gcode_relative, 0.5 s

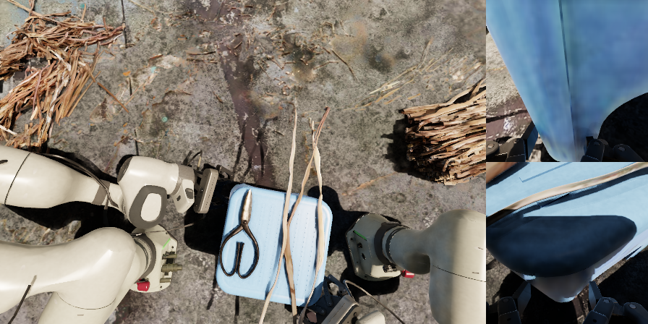R -88 -102 171, 40 40 -82, 70 -72 0, 70. L 168 85 60, -23 -80 -56, -94 34 -9, 54. Camera 211 82 861, 7 -3 -100, -4 -100 3

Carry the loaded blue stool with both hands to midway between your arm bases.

T1 G91 G1 X-2.6 Y-2.0 Z-6.9 A0.0 B0.0 C0.0 S70.6
T2 G91 G1 X-0.6 Y0.1 Z-6.9 A0.0 B0.0 C0.0 S44.4
